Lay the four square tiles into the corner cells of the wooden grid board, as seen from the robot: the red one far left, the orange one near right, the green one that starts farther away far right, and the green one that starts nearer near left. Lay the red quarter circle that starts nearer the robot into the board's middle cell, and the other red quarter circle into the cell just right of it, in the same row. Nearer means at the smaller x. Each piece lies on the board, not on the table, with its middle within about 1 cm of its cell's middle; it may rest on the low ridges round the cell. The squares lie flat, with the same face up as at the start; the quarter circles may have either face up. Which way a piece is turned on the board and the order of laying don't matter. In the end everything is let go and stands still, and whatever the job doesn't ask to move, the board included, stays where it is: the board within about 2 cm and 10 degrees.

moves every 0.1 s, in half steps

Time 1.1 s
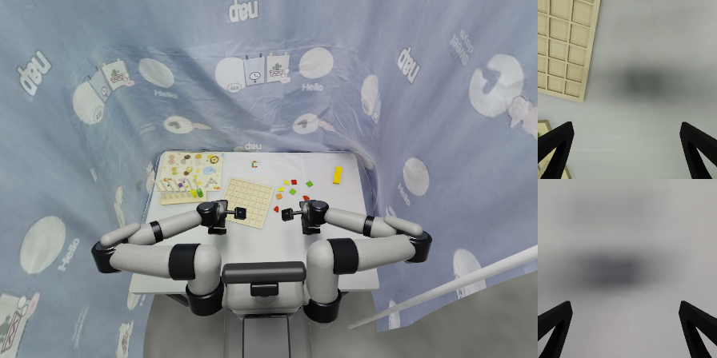C559 R540784364500600499494501600089e598696315 L453781363502600502503502400089e398695306

R501504512500498500465 L487500498
R505510522500496500465 L475498497
R505522549500492500480 L444496493
R505532569499488497500 L421496489
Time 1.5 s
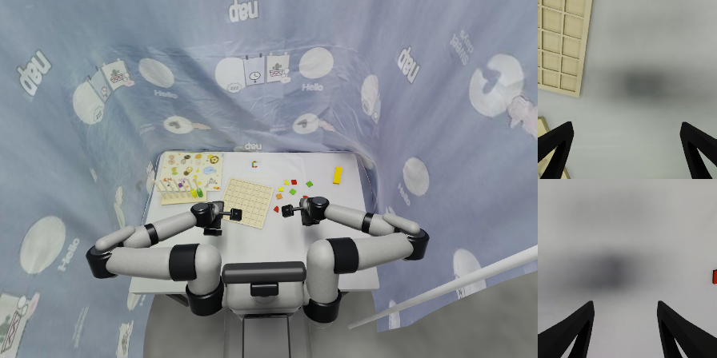C559 R540786372500600500490500600053e597698318 L447781361503600501501501400089e397691301

R505544591499484497500e473532552 L386494488e502434426
R499552604500482500500e467540555 L370494485e507434424
R502552612500482500500 L363488486503496504500
R499554610500480500500 L367486490
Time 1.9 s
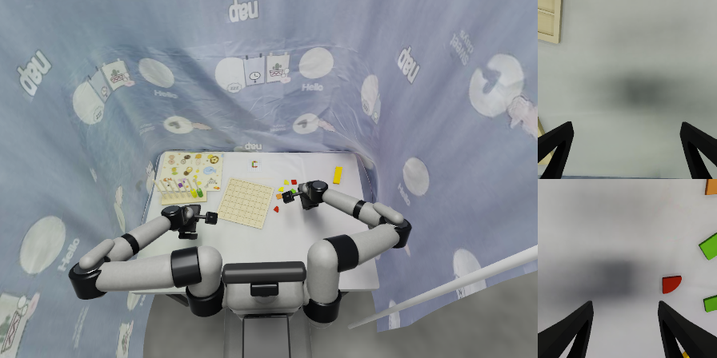C559 R541795394499600501478498598054e591706329 L424781357504600501501501400089e398681288

R499560581498484499500 L386490488
R499558564498486499500 L402492491
R498544541497490501500 L435496491
R502536528498494499500 L452496495
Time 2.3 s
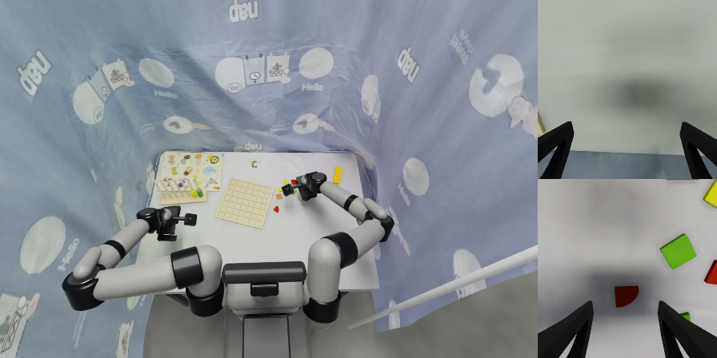C559 R541805407499600502470498595054e584715336 L407780355503600501502501400089e399677282

R502528510 L470494499
R504522502 L475494501
R503514499 L486494502
R506506501 L492494503
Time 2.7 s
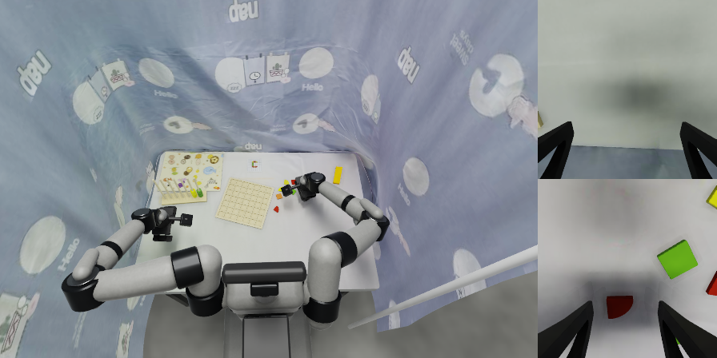C559 R540808408499600501469499595054e582718337 L404780355503600501502501400089e399677281

R507504499 L495494502
R507502499 L495494502
R508504497 L496494503
R507504499 L496496503
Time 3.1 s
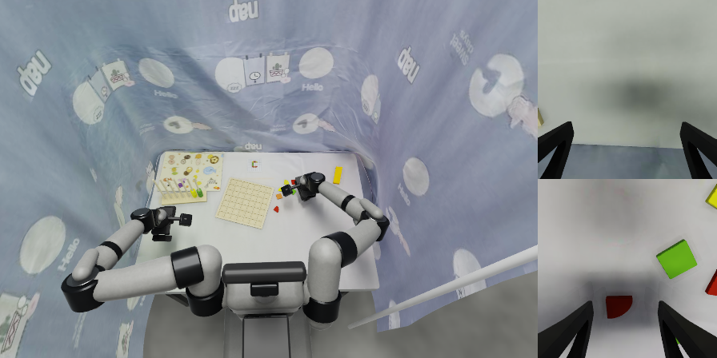C559 R540808409499600501469499595054e582718337 L403780355502600502503502400089e399676281

R507504499
R505502498
hold
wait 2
R506510496
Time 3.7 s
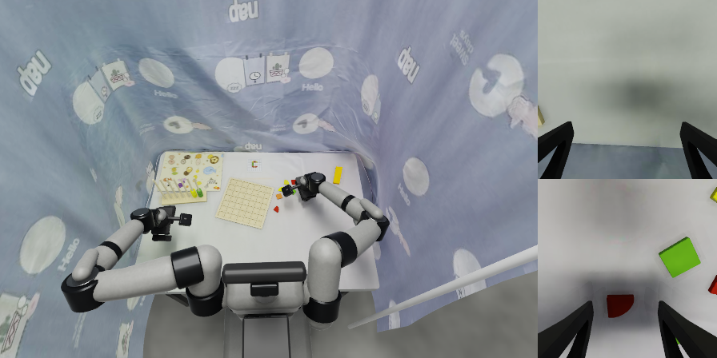C559 R541808408499600501469499595054e582718337 L403780355502600502503502400089e399676281

R512520494
R512520494
R507514499
R503504504
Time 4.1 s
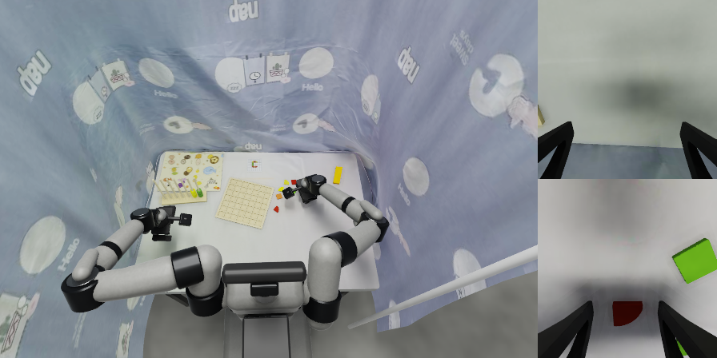C559 R542811407499600500469500595054e582719337 L403780355502600502503502400089e399676281

R503504504
R501504503
R503504504
hold
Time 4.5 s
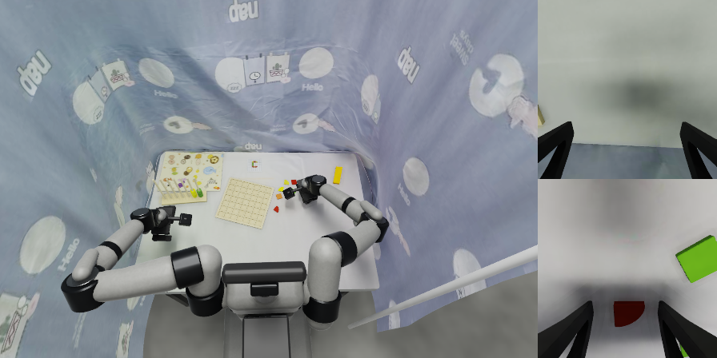C559 R543812407500600500469500595054e582719336 L403780355502600502503502400089e399676281

hold
R498500504
hold
hold
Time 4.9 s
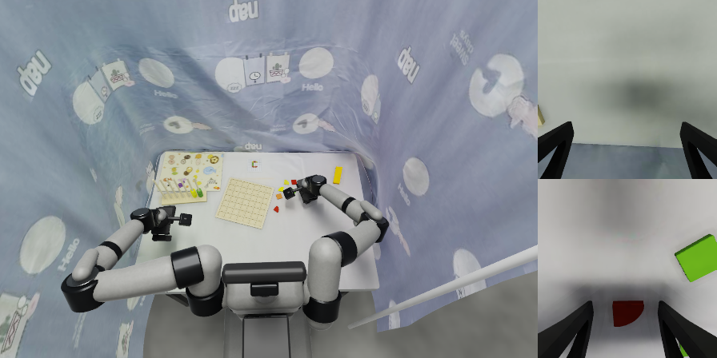C559 R543812407500600500469500595054e582720336 L403780355502600502503502400089e399676281

hold
R499500502500500500466
R499500502500500500466
R498500499500500500479
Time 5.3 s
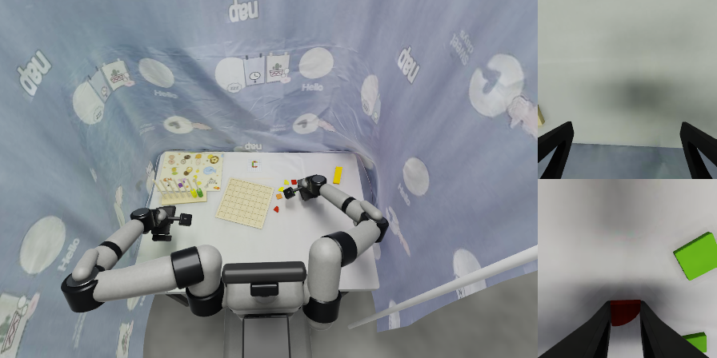C559 R543812408500600500469500595023e582720337 L403780355502600502503502400089e399676281

hold
hold
hold
R498488499500500500507
R496476498
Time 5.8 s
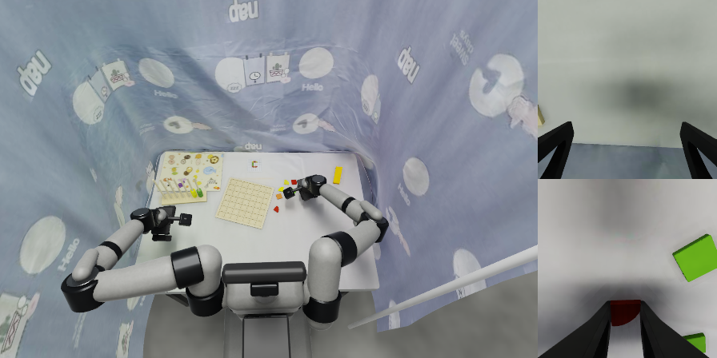C559 R542812407499600501468499595024e582719337 L403780355502600502503502400089e399676281

R462466495500502500500
R440460491498508499500
R399474485497508501500
R365488482499508502500
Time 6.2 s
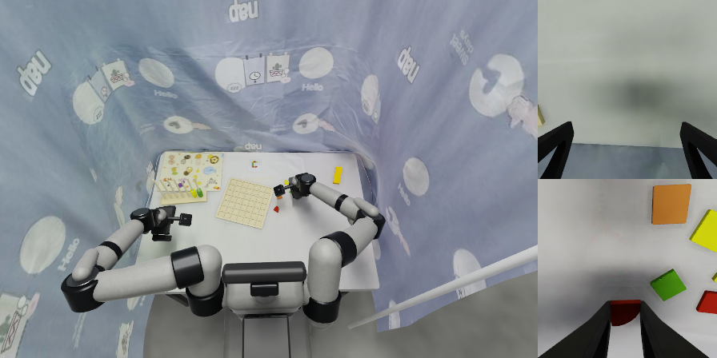C559 R529807406500600500475500597024e578719340 L403780355502600502503502400089e399676281

R353496479499506502500
R355494480499506502500
R362494483500508500500
R365498482500508500500
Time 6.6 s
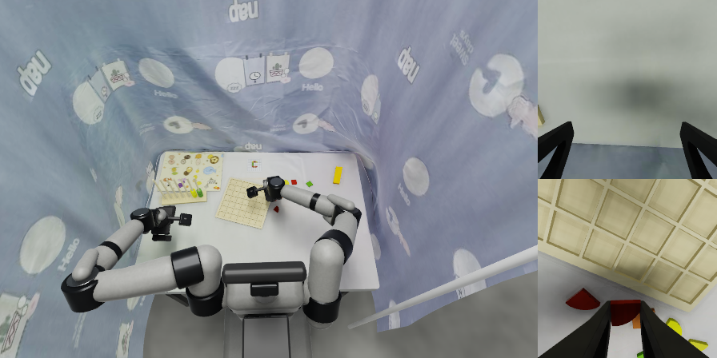C559 R501806403500600501480499598024e562725346 L403780355502600502503502400089e399676281

R380500483499508502500
R393502482497506501500
R428514484498506499500
R451518488
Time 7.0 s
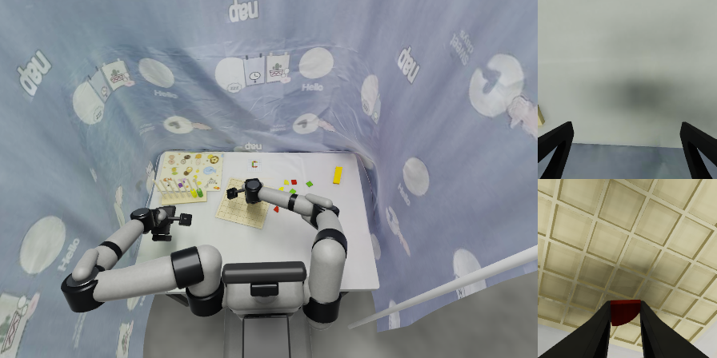C559 R482807400499600500484499599024e547729349 L403780355502600502503502400089e399676281

R477520492
R495520497
R501512498
R503506499
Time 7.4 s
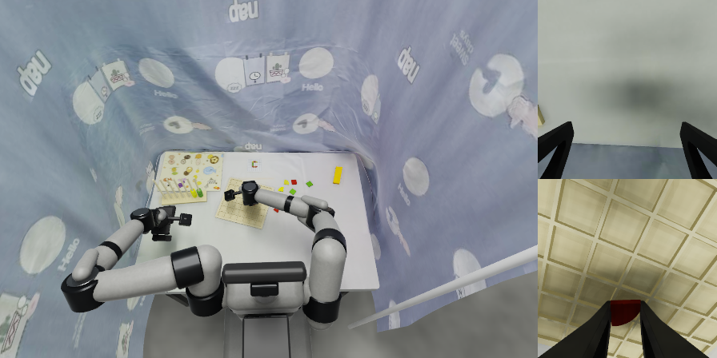C559 R480809399499600500485500599024e544731349 L403780355502600502503502400089e399676281

hold
hold
R502500501498502499531
R502500501498502499531
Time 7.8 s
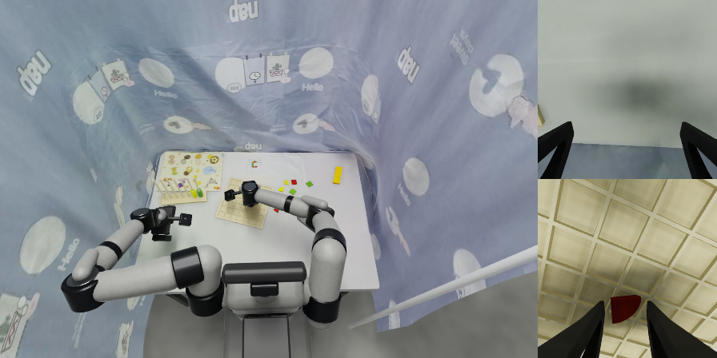C559 R480810399499600500485500599043e544730349 L403780355502600502503502400089e399676281

R504490500500500500519
R508480502
R537474511500496500500
R574478522499492497500
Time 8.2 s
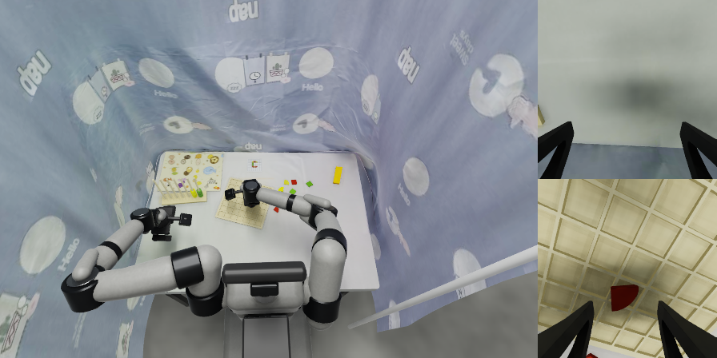C559 R480807400498600501483499599053e546729349 L403780355502600502503502400089e399676281

R611490533499488497481
R626496538498488499481
R619504534499490497490
R602508528499492497500
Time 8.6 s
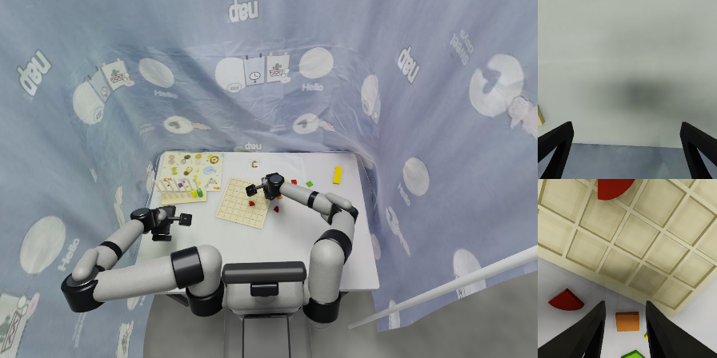C559 R505807407500600500473500596033e562724347 L403780355502600502503502400089e399676281

R565514517498494499500
R542518513500496500500
R523520507
R519520502
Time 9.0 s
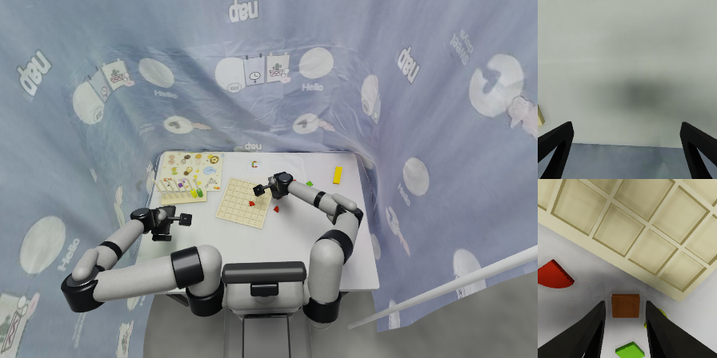C559 R511810409500600500469500595033e565724346 L403780355502600502503502400089e399676281

R513510502
R505502503
R505500503
R505500503
R505500503
R505500503
R505500503
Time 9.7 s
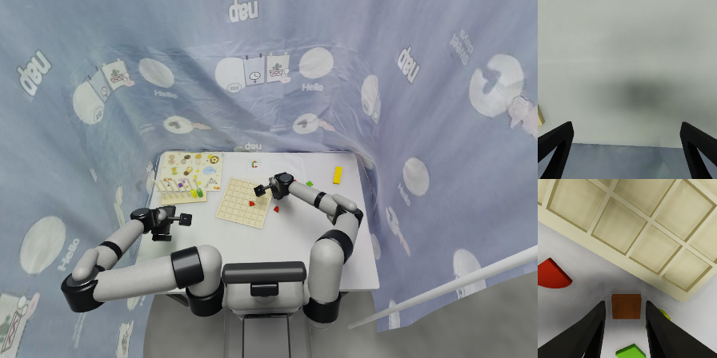C559 R511810409499600500469500595033e565724346 L403780355502600502503502400089e399676281

R505500503
hold
hold
hold
